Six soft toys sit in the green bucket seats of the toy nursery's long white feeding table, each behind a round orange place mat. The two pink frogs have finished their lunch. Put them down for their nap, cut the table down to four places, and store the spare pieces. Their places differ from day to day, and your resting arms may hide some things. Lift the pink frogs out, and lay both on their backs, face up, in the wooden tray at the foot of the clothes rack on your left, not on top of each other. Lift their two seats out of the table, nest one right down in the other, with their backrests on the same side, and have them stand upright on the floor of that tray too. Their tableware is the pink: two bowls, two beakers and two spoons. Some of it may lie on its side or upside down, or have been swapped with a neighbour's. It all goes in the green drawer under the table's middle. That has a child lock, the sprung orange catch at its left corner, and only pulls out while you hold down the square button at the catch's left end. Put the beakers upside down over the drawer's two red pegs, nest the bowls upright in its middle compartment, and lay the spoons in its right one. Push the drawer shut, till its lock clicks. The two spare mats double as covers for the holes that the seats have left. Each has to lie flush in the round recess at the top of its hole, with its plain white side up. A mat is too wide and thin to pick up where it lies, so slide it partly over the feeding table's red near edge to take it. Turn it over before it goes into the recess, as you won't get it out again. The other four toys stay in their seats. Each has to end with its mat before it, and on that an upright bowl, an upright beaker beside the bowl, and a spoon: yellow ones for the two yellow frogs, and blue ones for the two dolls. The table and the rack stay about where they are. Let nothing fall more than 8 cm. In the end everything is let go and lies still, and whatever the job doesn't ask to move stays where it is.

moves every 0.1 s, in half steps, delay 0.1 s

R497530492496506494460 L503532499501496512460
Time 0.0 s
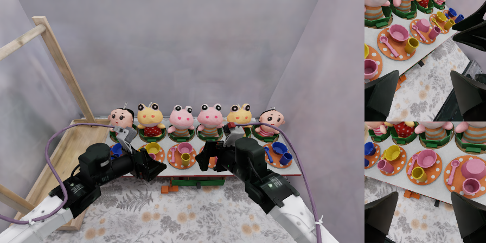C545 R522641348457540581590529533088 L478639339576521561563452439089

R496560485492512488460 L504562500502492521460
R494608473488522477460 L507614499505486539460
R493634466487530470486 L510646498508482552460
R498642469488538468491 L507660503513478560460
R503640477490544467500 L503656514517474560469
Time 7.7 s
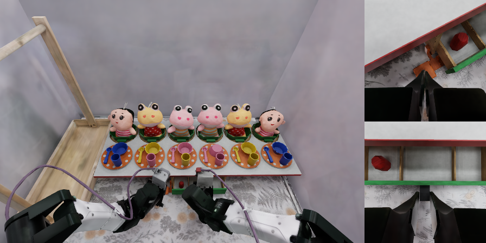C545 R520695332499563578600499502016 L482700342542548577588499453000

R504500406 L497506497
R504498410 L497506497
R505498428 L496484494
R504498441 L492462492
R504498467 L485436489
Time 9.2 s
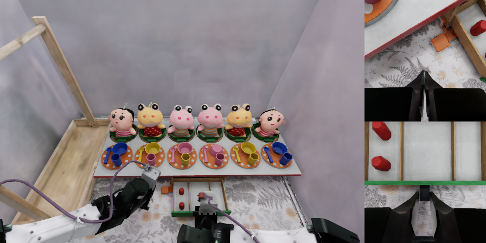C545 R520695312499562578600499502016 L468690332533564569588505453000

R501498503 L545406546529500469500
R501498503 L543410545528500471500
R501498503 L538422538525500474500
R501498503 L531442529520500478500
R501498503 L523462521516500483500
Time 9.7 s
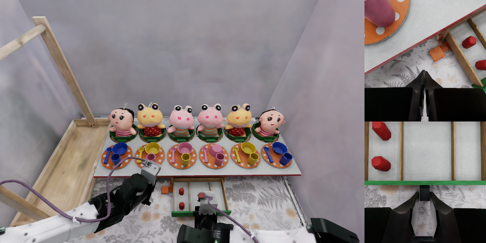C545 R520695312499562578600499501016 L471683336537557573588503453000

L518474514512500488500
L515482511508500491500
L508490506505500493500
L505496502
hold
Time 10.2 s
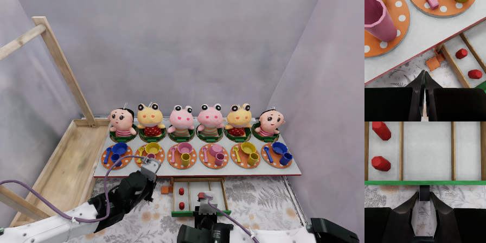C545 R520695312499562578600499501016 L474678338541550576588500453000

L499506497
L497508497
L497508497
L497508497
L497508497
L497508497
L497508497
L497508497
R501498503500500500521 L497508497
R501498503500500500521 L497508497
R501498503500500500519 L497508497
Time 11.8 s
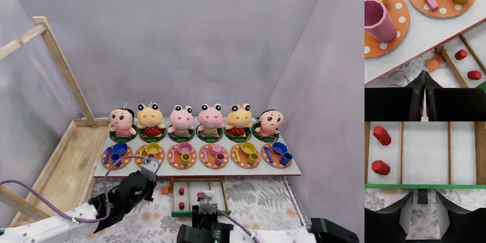C545 R521694313500559581600496502036 L474678338541550576588499453000

R495508491493500506500
R497480492496500505500
R499452493
R504420515
R512402533496502498500
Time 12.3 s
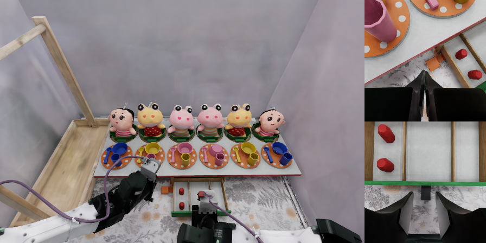C545 R519690312497562579600501503036 L474679338541550576588500453000

R527412577493500490500
R535428609489498484500
R535442633487492481500
R521444642487484485500
R504442641488478488500
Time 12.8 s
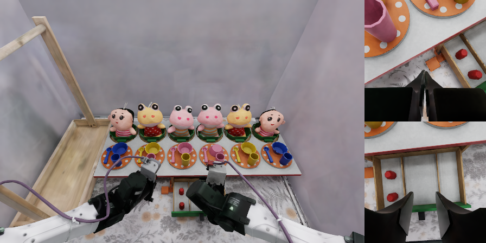C545 R525673330504565576600503492036 L474679338541550576588500453000

R496444638488476493500
R493450621490476493500
R493458606491480496500
R494470578493482495500
R496480559493484495500
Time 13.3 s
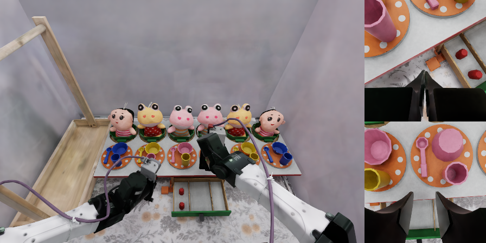C545 R527662356503569572600501495036 L474679338541550576588500453000

R497494531493488495500
R498502514493490495500
R498508504495492496500
R498508504497494497500
R499506506497496497500
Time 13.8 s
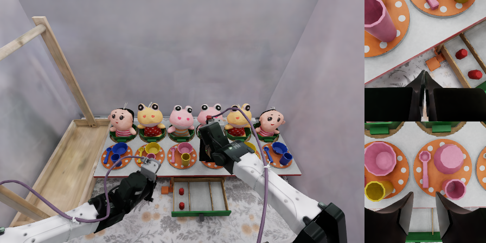C545 R527660361500571571600501499036 L474679338541550576588500453000

R499504506
R499504506
R500502504
hold
hold
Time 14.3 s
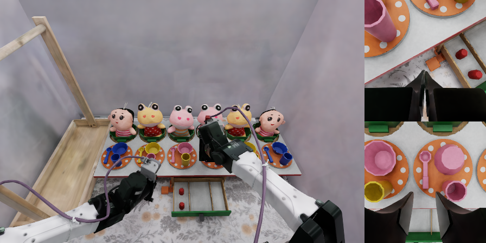C545 R527661362500572570600499501036 L474679338541550576588500453000

hold
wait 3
R500516511502500501492
R501534522502498501492
R501550529502498501494
R501564527
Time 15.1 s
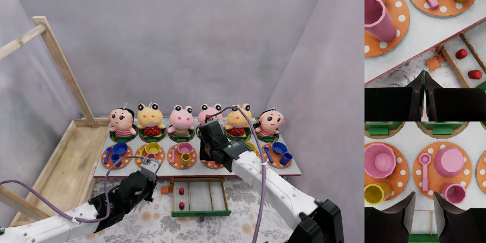C545 R527661364500571570600500501029 L474679338541550576588500453000

R499568517
R495560511
R496550509
R497546507
R498536504
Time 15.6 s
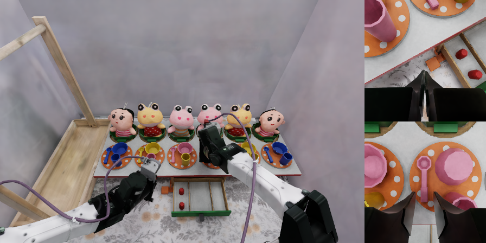C545 R527671366499572570600499502029 L474679338541550576588500453000

R499526502
R500518500
R501516498
R502518496
R502518495
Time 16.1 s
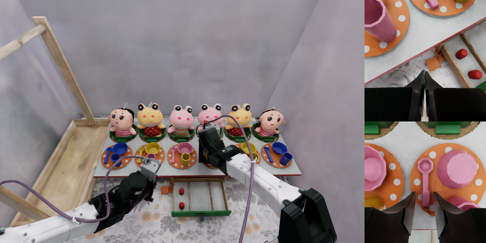C545 R527672367499571571600500502029 L474679338541550576588500453000

R502516495
R502510496
hold
R501502498498500499472
R501504498498500499472
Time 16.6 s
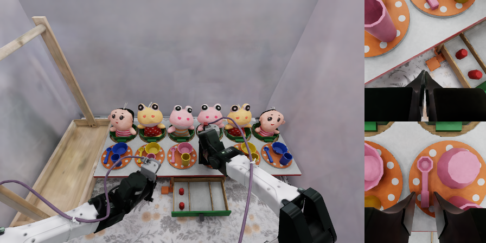C545 R527674367499571571600500502024 L474679338541550576588500453000

R502502496498500499482
R502502496498500499489
R502502496498500499489
R501502498498500499489
hold
R501502498
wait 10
R498474499
R495444502
R494414499
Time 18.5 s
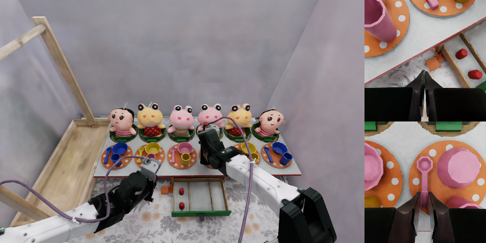C545 R527674367499572569600499502013 L474679338541550576588500453000

R488388501
R497398468507502503490
R508418432505502502490
R522452390
R530462371507504503490
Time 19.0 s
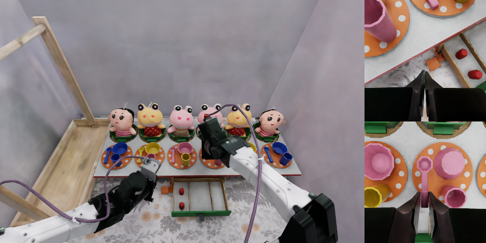C545 R527661362500574567600498503013 L474679338541550576588500453000

R537490381509506504490
R535510406509508504490
R529526434509508504490
R522532449510508502490
R522540449511506505490
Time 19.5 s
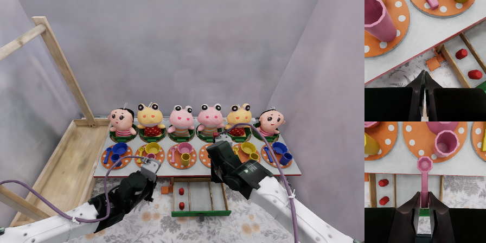C545 R533663340499575566600497505013 L474679338541550576588500453000

R523544442513506506490
R524546445516506507490
R517540455518508510490
R513534471518508510490
R510532482518510510490
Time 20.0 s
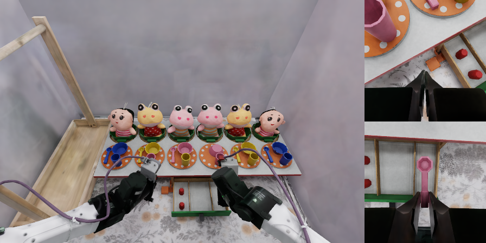C545 R539676325500576565600495506013 L474679338541550576588500453000

R504542506516508509490
R500552526516508509490
R490548557516508509490
R482536582518506510490
R471516590519502511490
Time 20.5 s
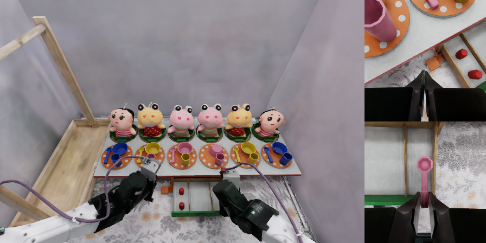C545 R543688324503576564600495502013 L474679338541550576588500453000

R466506588520498513490
R470492563520494513490
R475482546520496513490
R480480531518496510490
R484484521514498508490
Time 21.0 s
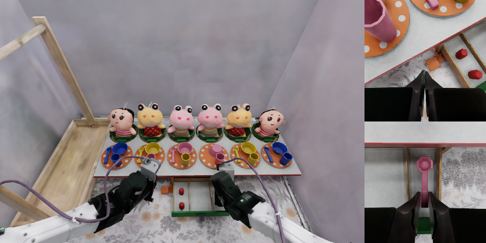C545 R540692333502575566600496501013 L474679338541550576588500453000

R488486519513498506490
R488488517513498506490
R491488516511498505490
R493490510507500503490
R497490507505500502490
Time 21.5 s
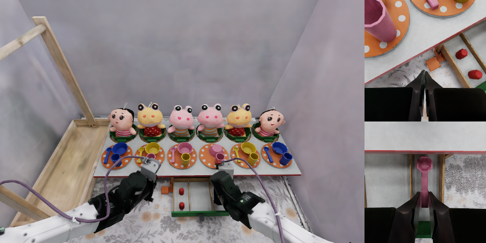C545 R539692335500573569600498502013 L474679338541550576588500453000

R498492504
R501494503
hold
hold
hold
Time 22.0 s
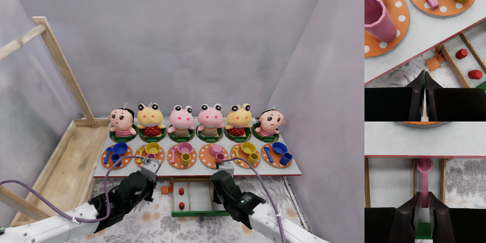C545 R538690336499571570600499502013 L474679338541550576588500453000

hold
R500516500
R499532502
R499542502
R501546503
R498536504
R497530507
R497520507
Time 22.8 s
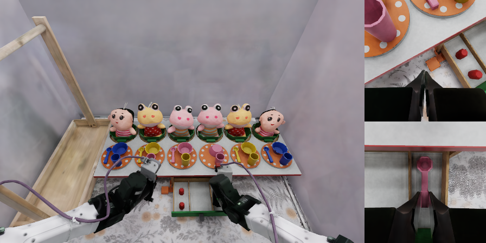C545 R539697335500572569600498502013 L474679338541550576588500453000

R498512505
R498504505
R498502504
R501504503
R502504501
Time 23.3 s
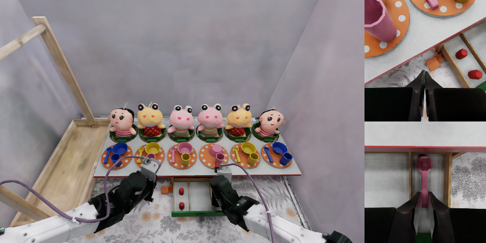C545 R538699336499571570600499502013 L474679338541550576588500453000

R502504501
R503504499
hold
hold
hold
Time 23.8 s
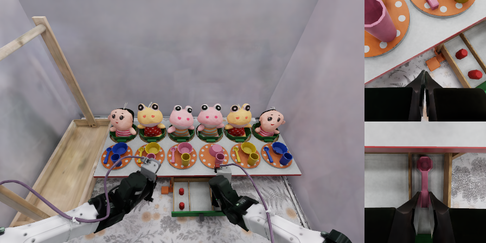C545 R539699336499571570600499502013 L474679338541550576588500453000

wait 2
R500500500500500500514 L506478507497496501528
R500500500500500500510 L511456516495490502528
R500500500500500500509 L520438529490482502524
L525430537488476501500
R500476496 L515450535487472505500
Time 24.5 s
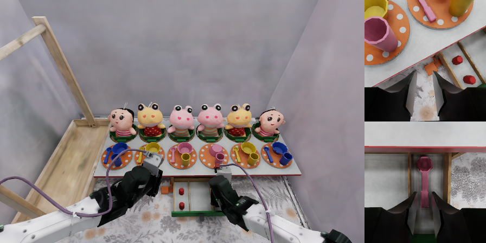C545 R539699336500571570600499502023 L477672342539551577590498456027

R501452494 L506474527483470508500
R512412492502502501500 L505486524481468509500
R522374499507502503500 L510484526481468509500
R559354504514504502500 L513482530482466507500
R597358503514506497500 L514482528483466508500
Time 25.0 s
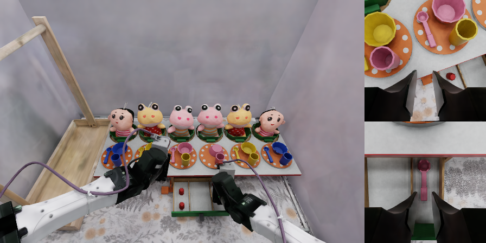C545 R540687336499568573600501501023 L482665350527558577595496470027

R622370497512506492500 L507488523485468509500
R620374496510500491500 L504492517485470509500
R605378496512492492500 L503492519485470509500
R595380498513488495500 L506490522484468511500
R572394499511484494500 L507490523485468509500
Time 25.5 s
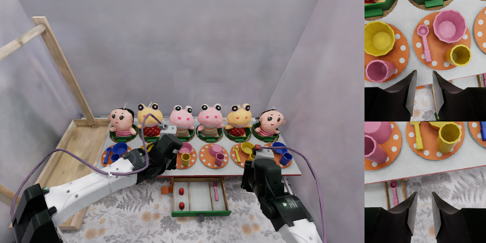C545 R566662339512558581599500485023 L487662357514565575599495486027

R554402502512480497500 L503494519484470511500
R530420502510478498500 L490500509486474511500
R516434503509478500500 L486500503491478511500
R499456502504480500500 L479500497493484510500
R488468501504480500500 L478498495496488509500
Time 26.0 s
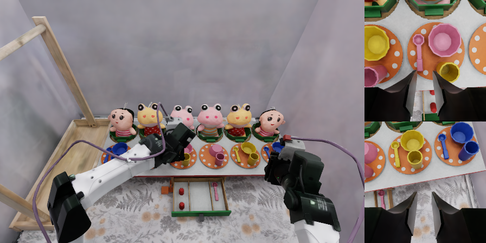C545 R580647339514552584599499484023 L492661362504570571600496499027

R482474501504482500500 L480496496499490508500
R483476499504486500500 L485496495501492507500
R487474501506490501500 L486494498501494507500
R488474501506490501500 L485494500501494507500
R490476502506492501500 L487494501501496507500
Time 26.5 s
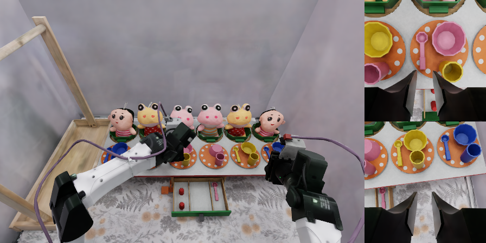C545 R579646339510552585599499489023 L490661361501572570600497501027

R493486501504494500500 L491496500502496505500
R496494498 L494500499
hold
hold
L504500500
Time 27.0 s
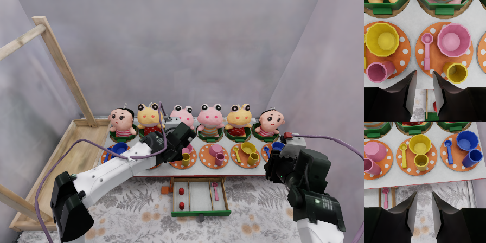C545 R578644340507550586600499493023 L488660361497571570600500504027

L505500498
L505502498
L505500498
L503500499
L503500499
L503500499
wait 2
L504522511
L505544524499502497500
L506562527
L502578525
L502574521
L500564520
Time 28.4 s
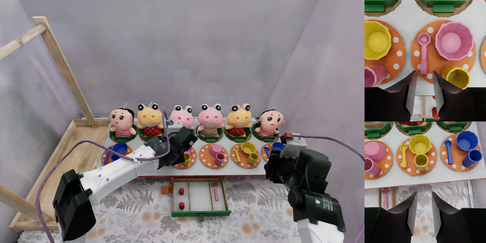C545 R578644339507550586600499493023 L490668363497571571600500504027

L502540516
L501526513
L500516511
L497514507
L493516506
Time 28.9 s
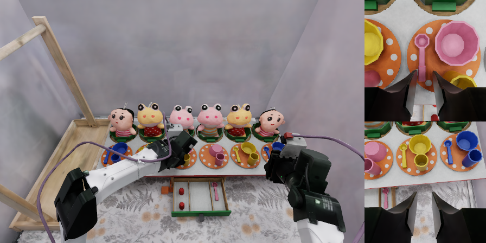C545 R578644339507550586600499493023 L491672364498570572600499504027

L492518503
L492516503
L496510500
hold
hold
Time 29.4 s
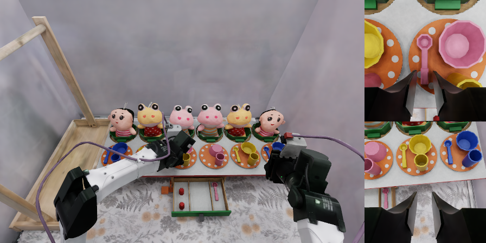C545 R578644339507550586600499493023 L490674365499571570600499503027

L503500499500500500472
L500500500500500500472
L500500500500500500483
L500500500502500501488
L500500500500500500488
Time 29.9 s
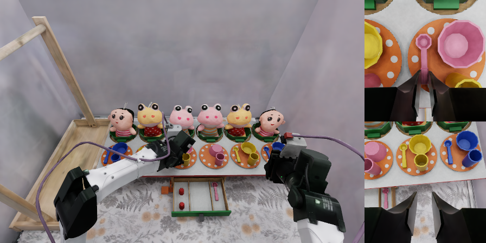C545 R578644339507550586600499493023 L490674365499571570600499502012

L500500500500500500488
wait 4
L496472500
L492444503
L489410500
L490384498
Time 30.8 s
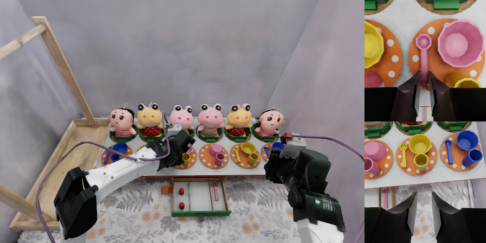C545 R578644339507550586600499493023 L490672365499571570600499502012

L496390459500502500490
L500410419496504505490
L510432378495508507490
L525424354498508504490
L529418364505506498490
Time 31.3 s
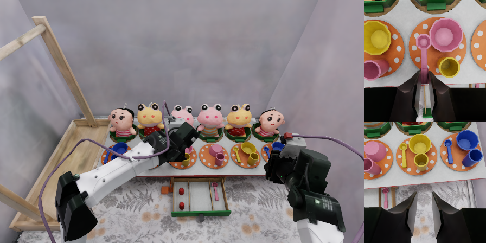C545 R578644339507550586600499493023 L493659356501573568600501497012

L523422388509502495490
L514440419509496495490
L509456439508494497490
L525472439508496497490
L543486436508500497490
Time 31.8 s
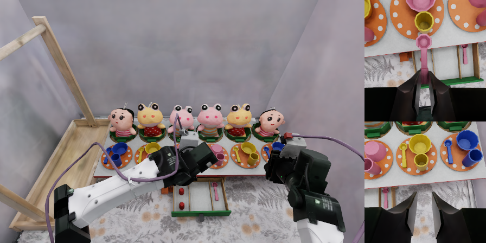C545 R578644339507550586600499493023 L502653337507573568599500490012

L556506442508502497490
L561524450505502498490
L555532469
L553528484508498497490
L568534495510498493490
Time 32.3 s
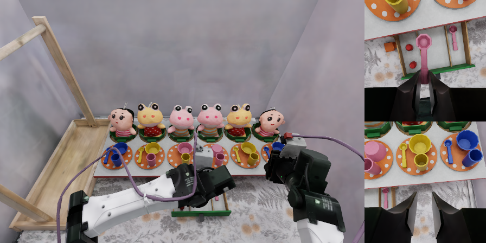C545 R578644339507550586600499493023 L512660325509574566599502484012

L582542497510502491490
L601560505511502490490
L612576510509504489490
L605572515509504489490
L596562520509502489490
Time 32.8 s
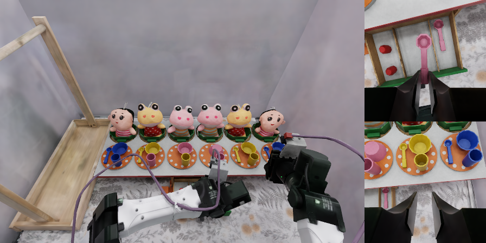C545 R578644339507550586600499493023 L527676324511575566598503481012

L580536517509502489490
L568516514509502489490
L544494509508502491490
L527480503508502492490
L516472498508502492490
